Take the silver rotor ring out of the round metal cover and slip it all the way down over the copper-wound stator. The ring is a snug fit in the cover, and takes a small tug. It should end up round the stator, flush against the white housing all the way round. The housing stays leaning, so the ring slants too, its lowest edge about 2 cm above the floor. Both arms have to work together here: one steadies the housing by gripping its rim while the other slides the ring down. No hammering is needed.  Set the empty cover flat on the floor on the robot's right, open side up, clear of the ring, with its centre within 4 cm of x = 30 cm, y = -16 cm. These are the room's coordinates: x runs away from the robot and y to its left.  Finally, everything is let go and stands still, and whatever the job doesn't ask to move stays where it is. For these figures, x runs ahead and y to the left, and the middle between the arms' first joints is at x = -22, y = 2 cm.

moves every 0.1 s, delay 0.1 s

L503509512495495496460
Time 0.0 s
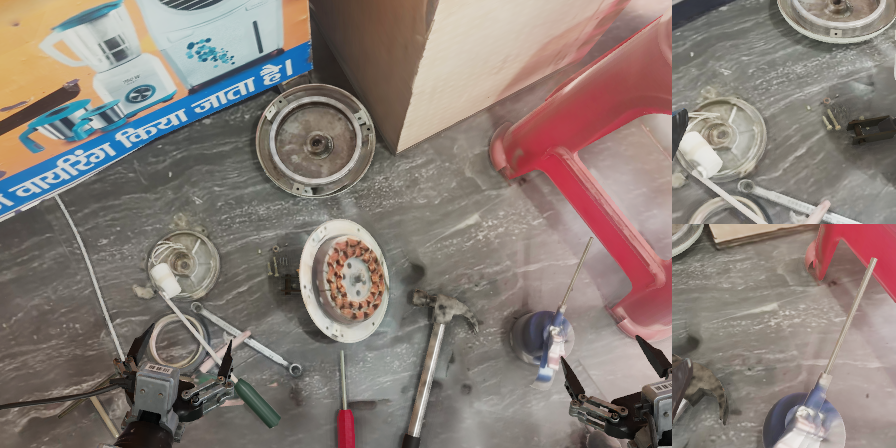C577 R579717263480557580597500525102e598629124 L450716268517557581598500479102e420643125

L507517523489490492460
L510517532489489491460e512542536
L510517533489489491460e509540540
L510519531489490492460
L511519532489489491470
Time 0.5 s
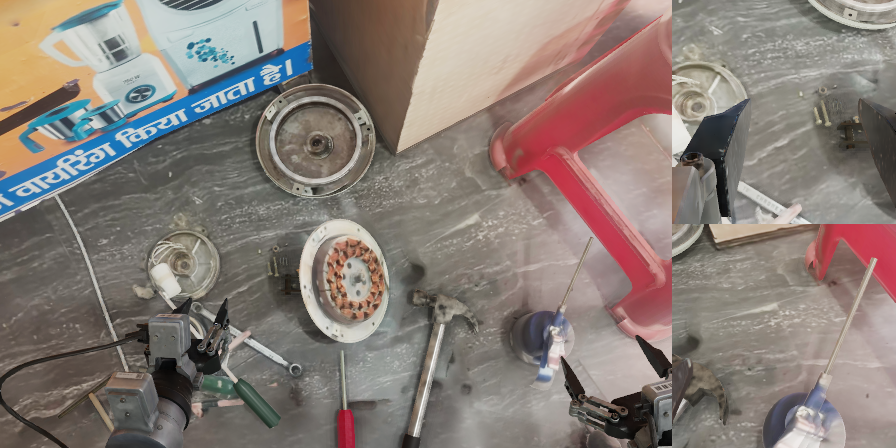C577 R579717263480557580597500525102e598629124 L453725279512570570599485498042e426658138

L510520531488488490485e498531552
L508520532488488491495e469526560
L507521531488490493500
L510520532488490492500
L510521531487489491500e501516557
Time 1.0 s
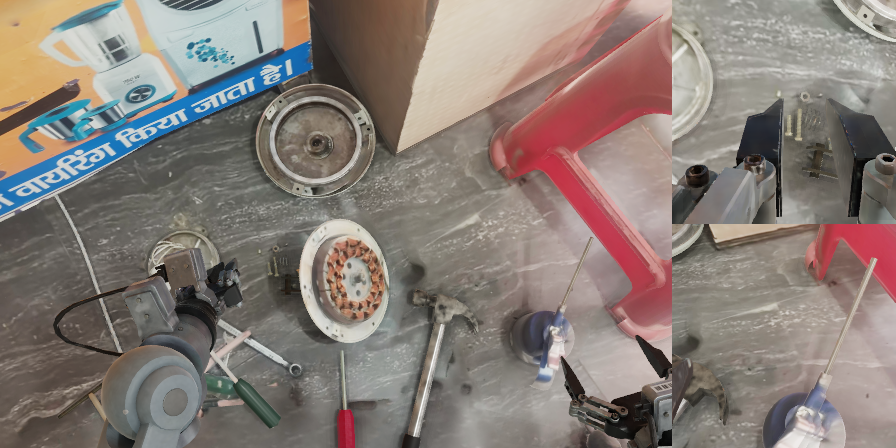C577 R579717263480557580597500525102e598629124 L458736293512582556592471524019e428673163

L508521532488490492500e506513556
L506522531488489492500
L508523530487488491500
L508522530487489491500e514503553
L507522530487489491500e505498555
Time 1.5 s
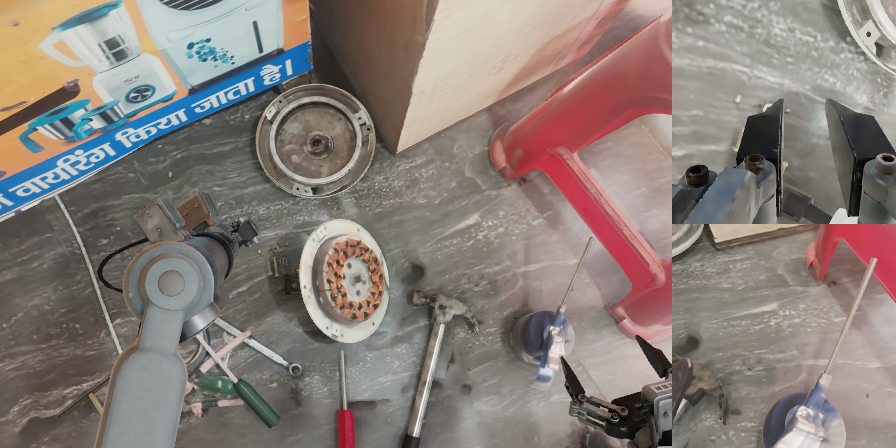C577 R579717263480557580597500525102e598629124 L464746308517591538580465549019e436678189

L505523529487489492500
L507521526488489493500
L505514517492493495500e495493534
L504512513493494496500e486492529
L499513512493495497500
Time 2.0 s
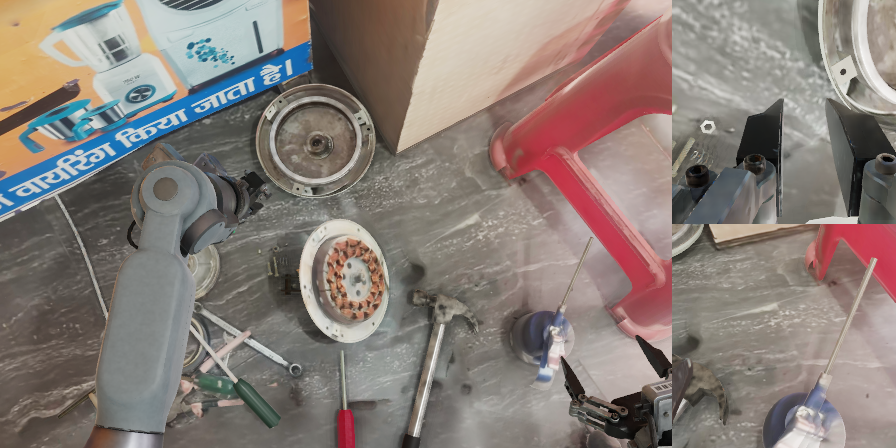C577 R579717263480557580597500525102e598629124 L468754320524594524565466568019e439676212

L504510513494496496500
L504509510495496497500
L504507507496496498500e487492519
L503504504498498498500e480493513
L496505504498500500500
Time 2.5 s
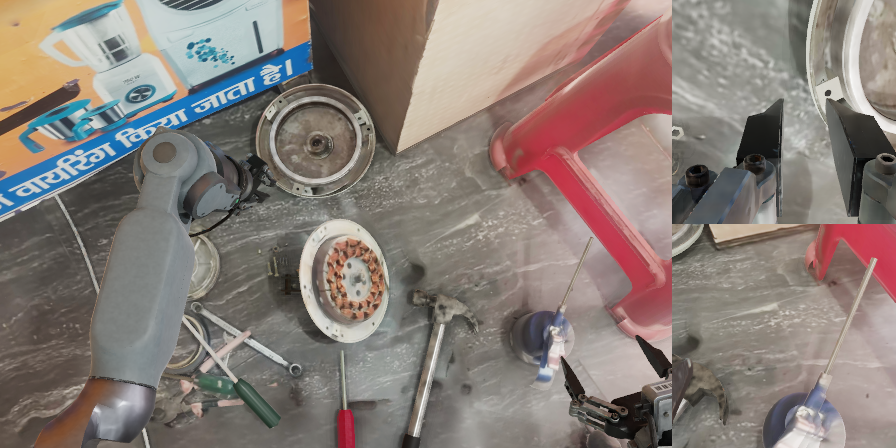C577 R579717263480557580597500525102e598629124 L470758325528594518558468575019e436672223

L501505504497498499500
L503504506497497498500e491492515
L504505506497498498500e487491515
L496505505498499500500
L499503502
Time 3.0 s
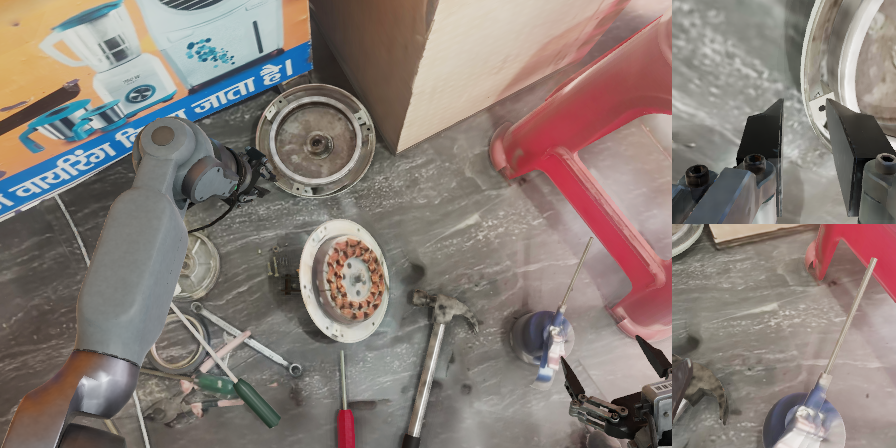C577 R579717263480557580597500525102e598629124 L470760328529594515555470578019e431669229

hold
hold
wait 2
L505510503
L509520505
L509523502
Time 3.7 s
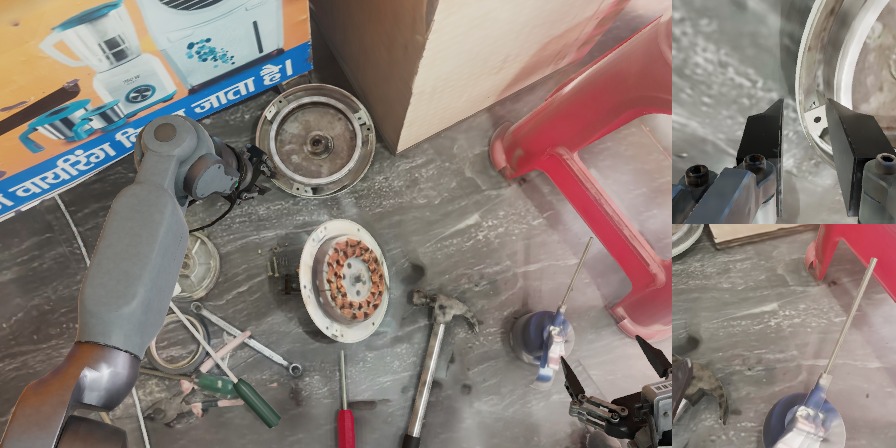C577 R579717263480557580597500525102e598629124 L471763329530594516554470579019e432668232

L506520500e499492514
L504517500e496491513
L500517501
L499511500499500501481
L500504498499500501481
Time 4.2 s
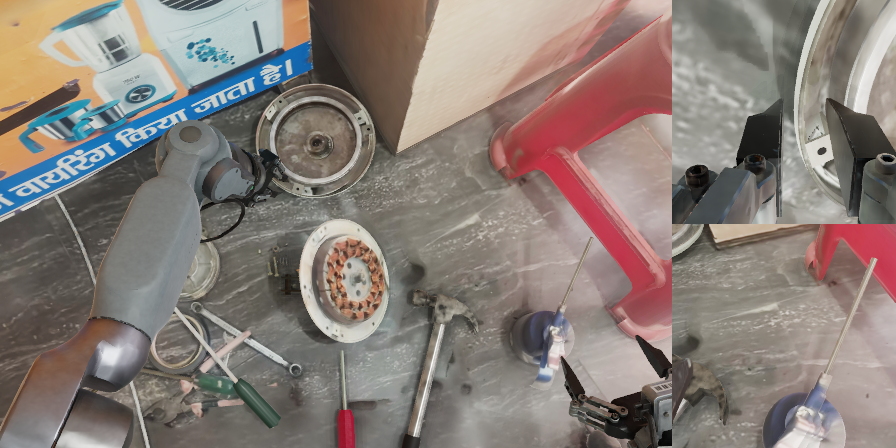C577 R579717263480557580597500525102e598629124 L474772330530594515554470579015e433664238

L500500499500501500489
L500500500500501500495
L500500500500500500495
L499500500500500500495
L500500489500497500496
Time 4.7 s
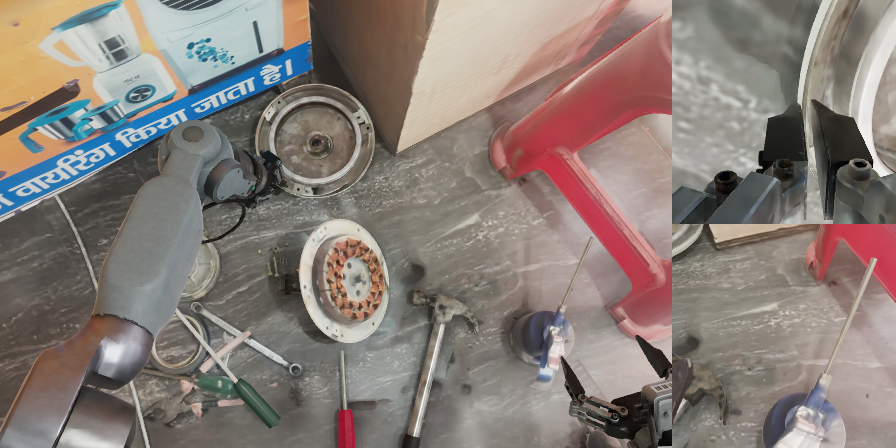C577 R579717263480557580597500525102e598629124 L475772330530594514554471579005e433665237

L501500477500494500496
L503500471501494500496
L504499470501495500496e483513466
L505498470500495500496e483510469
L504498471500495500496
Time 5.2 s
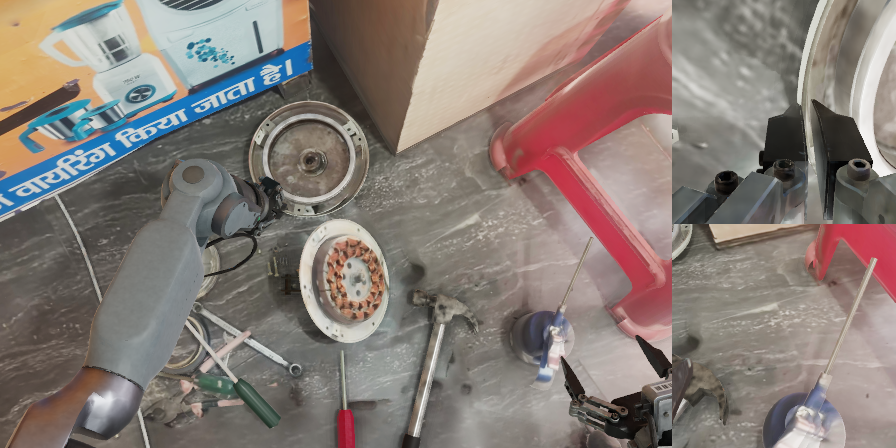C577 R579717263480557580597500525102e598629124 L475773319528594518545471584005e429671224

L506498471500494499496
L506498470500494499496
L503498482500497500515
L502498494501500500515e494500495
L500499501501501500512e495498501
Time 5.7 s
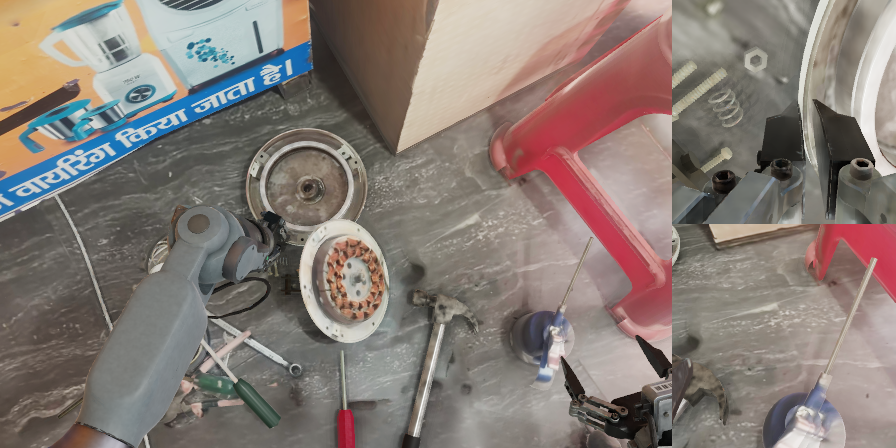C577 R579717263480557580597500525102e598629124 L476773307526594520538471588011e425674211

hold
hold
hold
hold
R489504509495501499460
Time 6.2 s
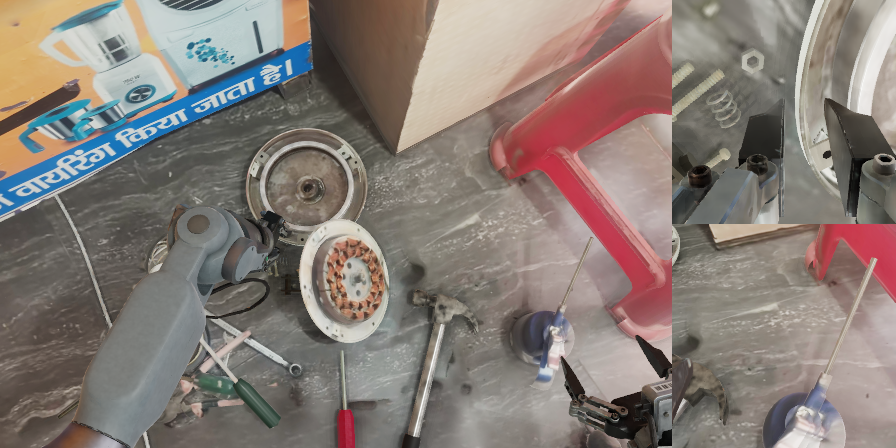C577 R579717263480557580597500525102e598630125 L476772307527594520539470587018e424674212

R478508518490501498460
R469503527490500498460
R470503527490501498460 L497492498
R469504527490501498463 L495484496e485496498
R469504526490500498475 L495480497e483496497
